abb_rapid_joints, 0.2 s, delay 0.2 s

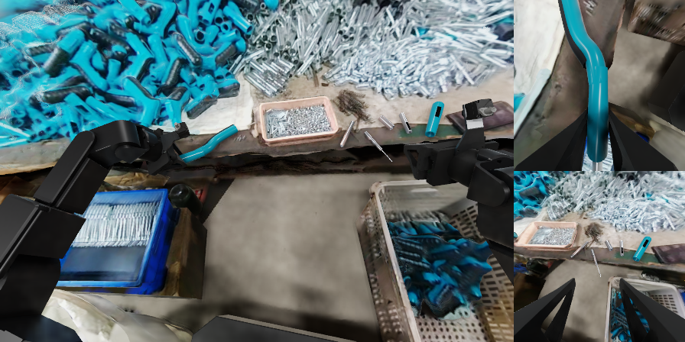R joints -69 40 45 -101 -60 -28 73, 569 -209 729, 77 27 -58, 30 -95 -3, 67. L joints 87 -54 -80 65 83 -49 -68, 548 347 612, 30 -31 -90, -85 -52 -11, 28. Camera 243 41 1149, 48 15 -86, 17 -98 -8
T_ROB_R: MoveAbsJ [-69.0,40.4,44.6,-101.4,-60.4,-28.4,72.7], vmax, fine, tool0;
T_ROB_R: g_MoveTo 66.7;
T_ROB_L: MoveAbsJ [86.6,-54.3,-79.8,64.6,82.7,-48.9,-67.5], vmax, fine, tool0;
T_ROB_L: g_MoveTo 27.5;

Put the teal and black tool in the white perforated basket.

T_ROB_R: MoveAbsJ [-72.2,37.5,44.7,-99.7,-69.0,-35.3,74.3], vmax, fine, tool0;
T_ROB_R: g_MoveTo 67.7;
T_ROB_L: MoveAbsJ [93.0,-53.8,-79.8,64.8,91.9,-46.2,-76.2], vmax, fine, tool0;
T_ROB_L: g_MoveTo 0.0;
